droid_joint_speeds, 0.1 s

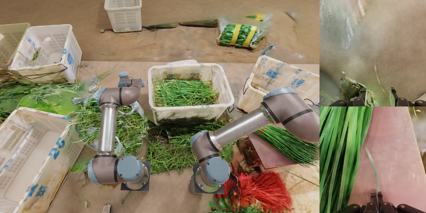R joints 19 -39 75 -125 -90 22, 364 -874 337, 0 0 -100, 100 -5 0, 4. L joints 95 -8 45 -105 -104 149, 718 334 102, -35 -28 -89, 63 -78 0, 39. Camera -174 49 1438, 54 3 -84, 3 -100 -1

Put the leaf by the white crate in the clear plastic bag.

[0.00, 0.00, 0.00, 0.00, 0.00, 0.00, 0.97, -0.02, 0.04, 0.07, -0.12, -0.01, -0.02, 0.77]
